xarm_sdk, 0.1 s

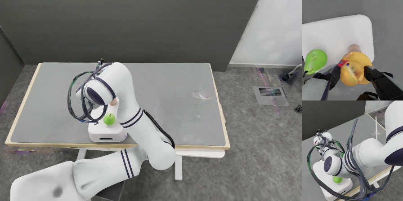R 332 328 238, 1 1 -100, 100 5 1, 33, tips 26 41 154, 27 100 158, 2 70 89, -17 70 84, -36 71 81. Camera -200 -18 1003, 55 12 -83, 22 -98 0
arm.set_servo_cartesian([331.7, 327.6, 238.2, 179.4, -0.5, 93.1])
arm.set_gripper_position(293)
arm.move_thumb(25.9, 40.7, 153.7)
arm.move_index(27.2, 99.6, 157.9)
arm.move_middle(2.1, 69.9, 89.3)
arm.move_ring(-16.5, 70.3, 84.2)
arm.move_little(-35.9, 71.0, 80.8)

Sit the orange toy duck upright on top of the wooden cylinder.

arm.set_servo_cartesian([332.0, 326.8, 238.1, 179.7, -0.2, 93.2])
arm.set_gripper_position(612)
arm.move_thumb(26.0, 40.5, 153.7)
